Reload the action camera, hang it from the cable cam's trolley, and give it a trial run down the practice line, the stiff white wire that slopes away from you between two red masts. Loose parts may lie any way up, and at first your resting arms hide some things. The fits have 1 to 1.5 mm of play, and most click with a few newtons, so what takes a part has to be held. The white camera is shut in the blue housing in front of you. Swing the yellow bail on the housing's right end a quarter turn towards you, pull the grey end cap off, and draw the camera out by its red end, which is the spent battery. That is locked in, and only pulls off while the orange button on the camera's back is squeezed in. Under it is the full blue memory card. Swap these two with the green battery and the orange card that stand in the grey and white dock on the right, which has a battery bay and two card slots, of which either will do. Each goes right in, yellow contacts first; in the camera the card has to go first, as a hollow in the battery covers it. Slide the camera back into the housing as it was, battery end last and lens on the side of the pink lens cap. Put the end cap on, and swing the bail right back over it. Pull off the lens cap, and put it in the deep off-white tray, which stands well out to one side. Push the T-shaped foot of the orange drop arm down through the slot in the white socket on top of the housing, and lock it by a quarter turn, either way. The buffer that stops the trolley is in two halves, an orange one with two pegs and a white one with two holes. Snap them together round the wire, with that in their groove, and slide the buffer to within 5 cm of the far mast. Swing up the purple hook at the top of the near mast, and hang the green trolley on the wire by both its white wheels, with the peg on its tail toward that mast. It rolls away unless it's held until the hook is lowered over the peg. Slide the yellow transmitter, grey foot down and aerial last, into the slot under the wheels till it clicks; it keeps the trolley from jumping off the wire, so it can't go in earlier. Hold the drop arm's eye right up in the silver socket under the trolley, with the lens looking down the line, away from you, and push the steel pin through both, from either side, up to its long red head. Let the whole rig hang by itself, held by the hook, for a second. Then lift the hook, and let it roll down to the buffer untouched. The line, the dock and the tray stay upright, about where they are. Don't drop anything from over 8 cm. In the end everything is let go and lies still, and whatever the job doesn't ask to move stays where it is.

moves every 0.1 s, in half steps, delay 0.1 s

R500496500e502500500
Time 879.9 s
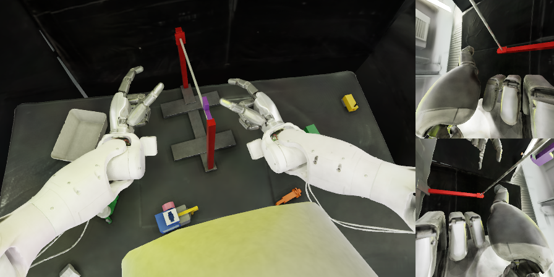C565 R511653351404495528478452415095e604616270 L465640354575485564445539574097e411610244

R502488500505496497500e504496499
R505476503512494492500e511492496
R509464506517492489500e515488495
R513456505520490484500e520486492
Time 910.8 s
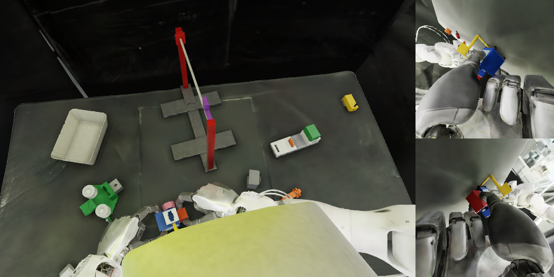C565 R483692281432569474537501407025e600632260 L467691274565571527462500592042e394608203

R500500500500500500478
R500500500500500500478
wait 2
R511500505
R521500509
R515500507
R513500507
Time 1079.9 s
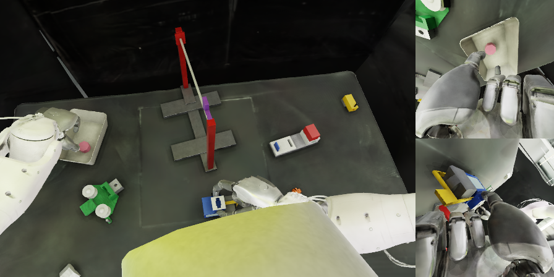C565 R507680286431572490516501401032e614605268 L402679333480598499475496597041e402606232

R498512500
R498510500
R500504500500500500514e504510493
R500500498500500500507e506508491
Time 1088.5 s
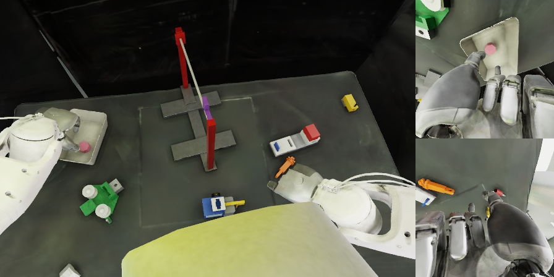C565 R550679291508600505549501413034e630590250 L402679333480598499475496597041e402606232

R518540576527470459500e457504573
R515536598537464453500e444502586
R508522596536466457500e442498575
R501508568527478471500e458498550
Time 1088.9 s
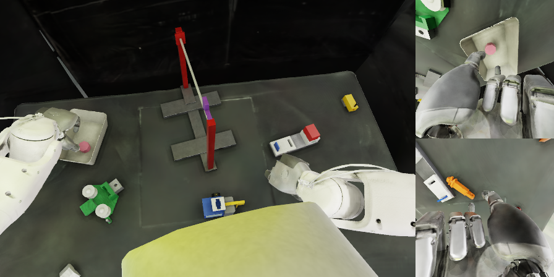C565 R554685307532590530567501425034e623590262 L402679333480598499475496597041e402606232

R498500528511490488500e483498521
R499500506
hold
hold
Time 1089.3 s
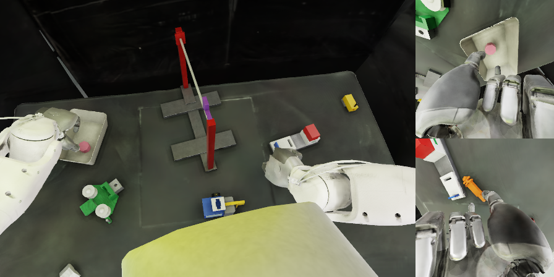C565 R554686313537584539572501430034e619590267 L402679333480598499475496597041e402606232

hold
R505508505
R508518510
R508522510
R508520508
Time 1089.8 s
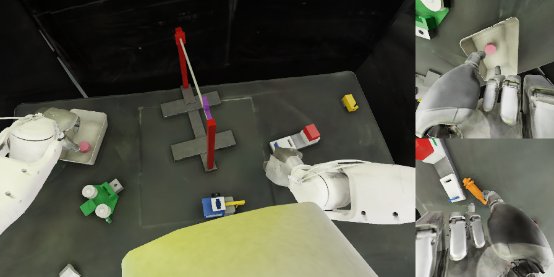C565 R555688315537584539572501430034e618591268 L402679333480598499475496597041e402606232

R510520508
R510522510e487496513
R508522508e484494515
R506518510
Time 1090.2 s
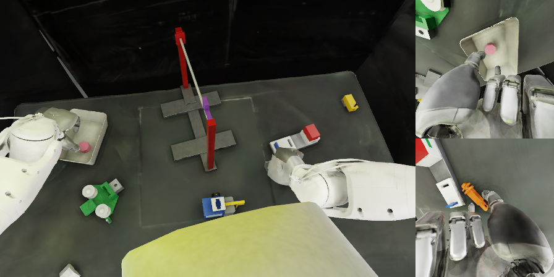C565 R557693317537584539572501431034e616591269 L402679333480598499475496597041e402606232

R505514507500500502489
R503510505500500502489
R502504502500500500470
R500502500500500500477
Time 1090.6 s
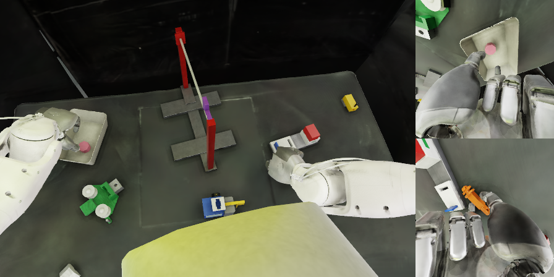C565 R558695318537584539572501430019e615592270 L402679333480598499475496597041e402606232

R500500500500500500490
R500500500500500500490
R500500500500500500490
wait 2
R500496500
R500492500
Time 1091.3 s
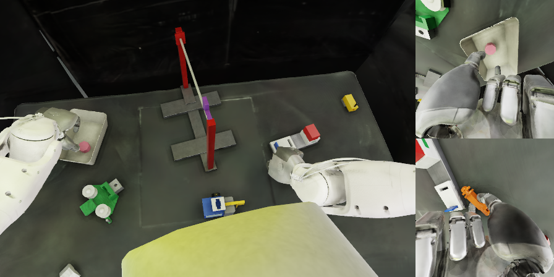C565 R558695318537584539572501430012e615591270 L402679333480598499475496597041e402606232

R500482500e500482502
R500474500e502476500
R500450502
R502432500
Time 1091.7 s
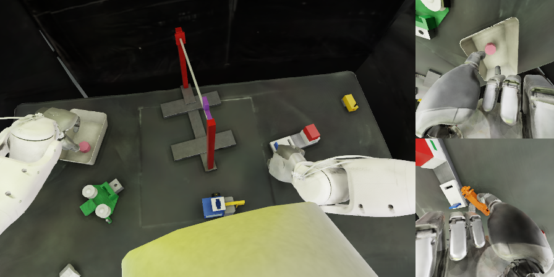C565 R558690318537584539572501431012e616588270 L402679333480598499475496597041e402606232

R502456502
R502490500
R500500498
hold
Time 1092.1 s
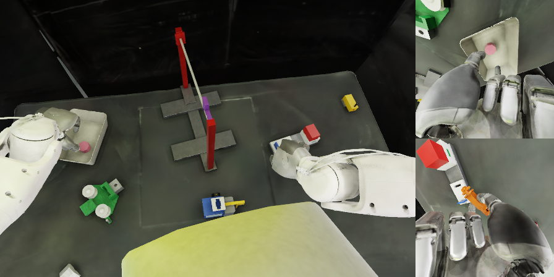C565 R558683318537584539572501431012e619585267 L402679333480598499475496597041e401606232

hold
hold
L506476473500500500512
L510450445500500500512
L502442435500500500518
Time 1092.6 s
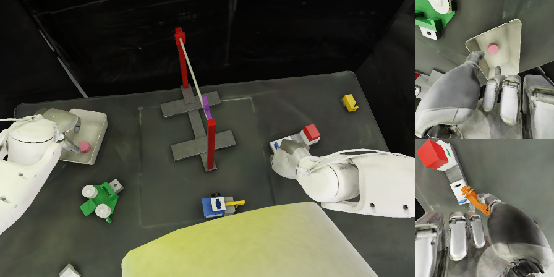C565 R558683318537584539572501430012e619585267 L403676330480598499476496597049e399604229

L502442435500500500513
L500468461500498500507
L496492489
hold
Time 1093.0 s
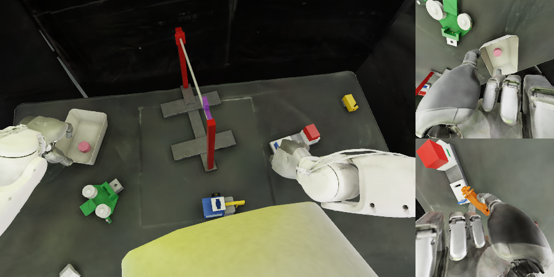C565 R558683318537584539572501430012e619585267 L404667320480598499475496597064e394599218

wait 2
L519512496500504498500e502506500
L578544489502512490500e506522501
L652578472505520477500e512542501
L713592445506524462500e518558494
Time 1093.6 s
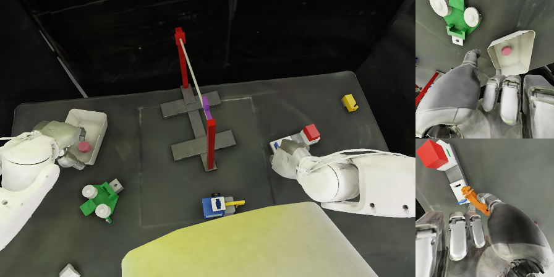C565 R558683318537584539572501430012e619585267 L416673318486599502481495598064e395602218

L746586415506520452500e522570484
L755560392504512444500e526574475
L737526380501506439500e528570467
L697496386498498442500e527560461
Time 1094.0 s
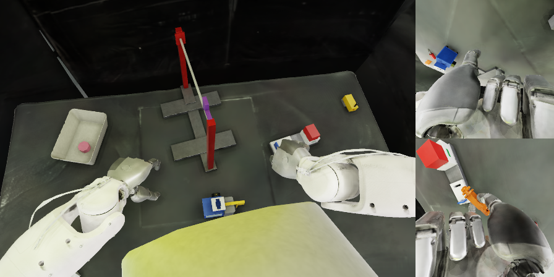C565 R558683318537584539572501430012e619585267 L467687300523597507491495600064e399616214

L643482409496494454500e522546464
L581484446496494472500e515528477
L531492480498498489500e506510491
L505498497
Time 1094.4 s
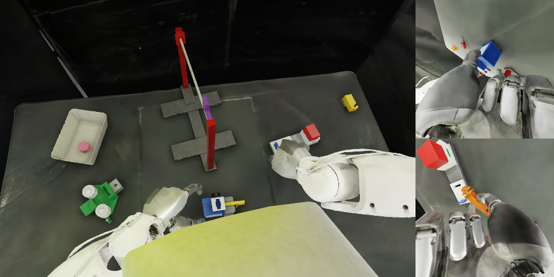C565 R558683318537584539572501430012e619585267 L492685284549587506488500599064e403624208

hold
hold
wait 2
L506508501
L510516500
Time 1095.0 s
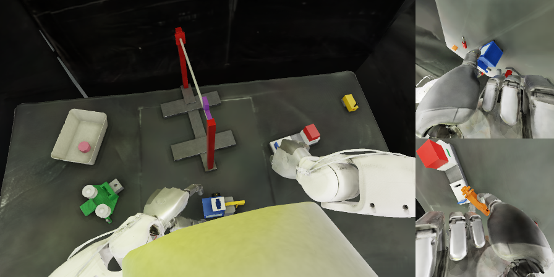C565 R558683318537584539572501430012e619585267 L493685284549587506488500599064e404625208

L512518501
L510518500
L512520501
L512520501
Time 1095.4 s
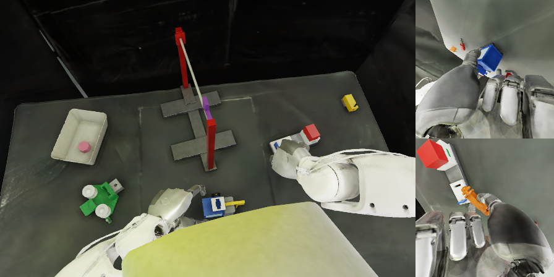C565 R558683318537584539572501430012e619585267 L495688285549587506488500599064e406627209

L510514500498500500488
L508510500498500500488e512516490
L504506499500500500460e508512490
L503504497500500500460
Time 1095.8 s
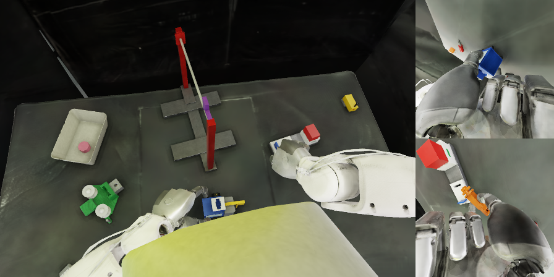C565 R558683318537584539572501430012e619585267 L496691285549587506488501599048e408630209

L500500500500500500462
L500500500500500500462
L500500498500500500462
hold
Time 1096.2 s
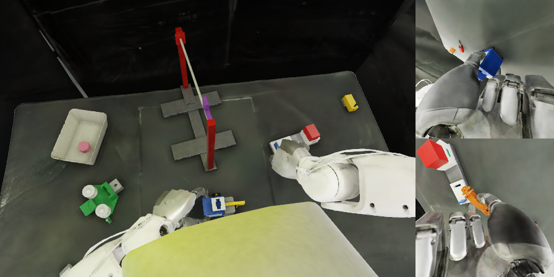C565 R558683318537584539572501430012e619585267 L497691285549587506488500599042e408630209

hold
L500496500
L500492500
L500482500
L500474502
L500450502
